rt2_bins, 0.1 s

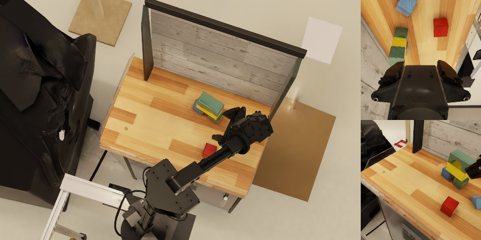R 281 -98 129, 7 49 -87, -99 12 -1, 51. Camera -69 -110 1442, 25 8 -97, 31 -95 0

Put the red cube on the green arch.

0 120 125 117 129 129 131 1
